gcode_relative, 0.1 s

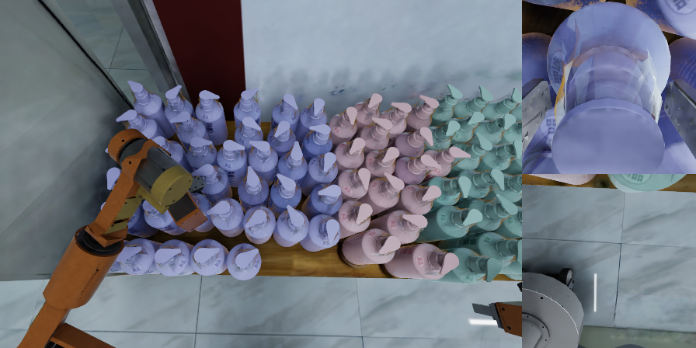R 358 -448 230, 2 4 -100, -1 -100 -4, 84. L 592 177 192, 0 0 -100, -82 -57 0, 53. Camera 445 24 750, 36 -3 -93, -4 -100 2

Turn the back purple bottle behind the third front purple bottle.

T2 G91 G1 X0.0 Y-0.2 Z-0.9 A0.0 B0.0 C0.0 S24.5
